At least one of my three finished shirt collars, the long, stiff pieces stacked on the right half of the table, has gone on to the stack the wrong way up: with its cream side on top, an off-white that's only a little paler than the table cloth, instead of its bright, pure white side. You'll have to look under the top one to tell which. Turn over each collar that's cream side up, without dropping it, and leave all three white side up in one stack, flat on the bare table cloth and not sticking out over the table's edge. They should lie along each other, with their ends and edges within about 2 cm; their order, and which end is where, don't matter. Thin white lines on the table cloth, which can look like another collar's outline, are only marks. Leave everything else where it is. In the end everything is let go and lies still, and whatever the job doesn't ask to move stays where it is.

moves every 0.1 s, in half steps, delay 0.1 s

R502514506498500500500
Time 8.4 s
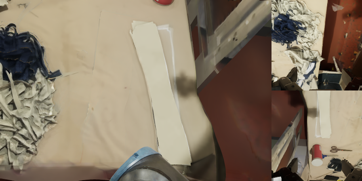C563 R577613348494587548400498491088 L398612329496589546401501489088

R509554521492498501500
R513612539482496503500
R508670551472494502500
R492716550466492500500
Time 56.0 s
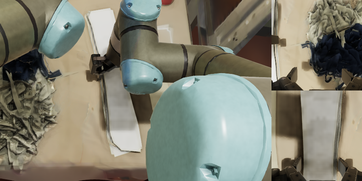C563 R531713352499600501402500479075 L479674357500600500402500479087

R500508500
R500506498
R500504498
hold
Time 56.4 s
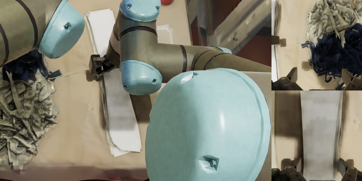C563 R531714352499600501402500479075 L479674357500600500402500479087

hold
hold
R500500500500500500514 L504494496505498486500
R500500500500500500513 L509486493510496473500
R500490500500500500513 L511480491513494461500
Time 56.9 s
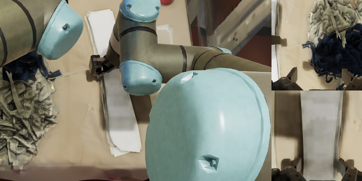C563 R531714352500600500402500479080 L479673357504600501402504478087

R500480500 L511478491513492459500
R510476499 L507484492510494469500
R520478497 L504488494507496480500
R528482496 L502492498505498488500
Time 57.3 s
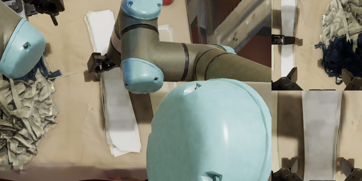C563 R532711351500600500402500479088 L481670355526596509407527476087

R529482494 L502492498505498488500
R529482494 L502492498505498486500
R529482494 L504490498505498488500
R522484496 L502492498505498490500
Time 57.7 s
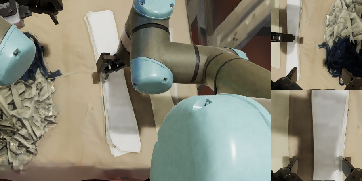C563 R537708350500600500402500479088 L482669355532594512409534476087

R522484496 L502492498505498490500
R524484496 L502494498505498488500
R529482494 L502492498505496486500
R529482494 L502492498505496486500
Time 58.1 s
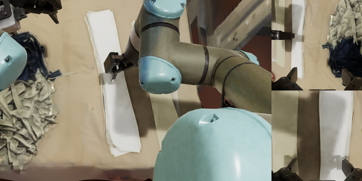C563 R541705350500600500402500479088 L483668354538591515412541476087

R529482494 L502490498503498488500
R528482496 L502492498503498488500
R524486496 L502492498503498490500
R524484496 L502494498505498488500
